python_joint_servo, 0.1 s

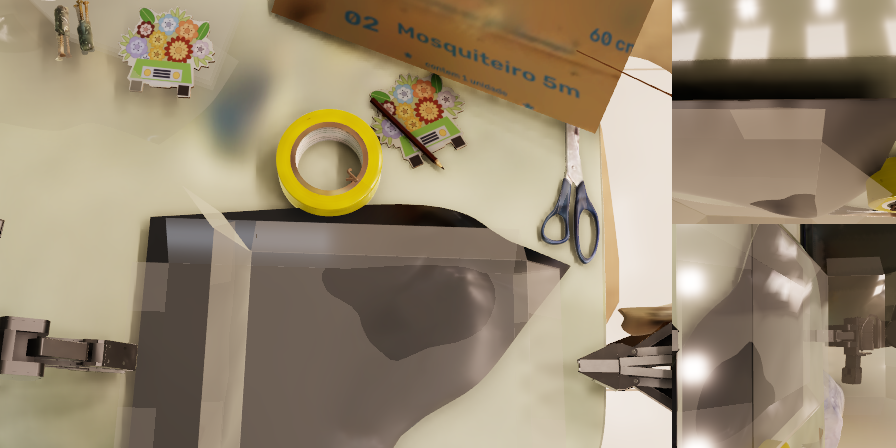R joints 7 -36 18 -53 -26 -48 83, 237 -244 72, 5 96 -26, 100 -5 0, 0. L joints 0 39 -14 -79 40 71 -61, 258 238 43, -5 -88 -48, -2 -48 88, 30. Camera 162 14 913, 26 0 -97, -2 -100 0
right.servo_j([0.117, -0.620, 0.318, -0.919, -0.446, -0.839, 1.450])
right.gripper.move(0.000)
left.servo_j([-0.008, 0.689, -0.243, -1.378, 0.692, 1.246, -1.068])
left.gripper.move(0.030)

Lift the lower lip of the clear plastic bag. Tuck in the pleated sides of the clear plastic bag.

right.servo_j([0.138, -0.625, 0.332, -0.977, -0.421, -0.810, 1.408])
left.servo_j([0.008, 0.668, -0.225, -1.403, 0.703, 1.263, -1.041])
